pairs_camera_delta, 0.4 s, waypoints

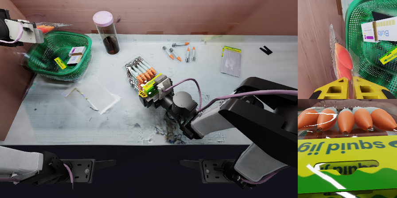R 7 -54 533, -63 -63 45, 77 -57 27, 90. L -427 -245 453, 16 -39 91, -12 91 41, 4. Camera 554, 0 -42 -91

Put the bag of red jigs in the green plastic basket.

R: position x=+0 y=+0 z=-1 rotation rx=+0.2 ry=-0.2 rz=+0.0 grip=-13 | L: position x=-40 y=-25 z=+13 rotation rx=-6.1 ry=-3.0 rz=-3.9 grip=-4
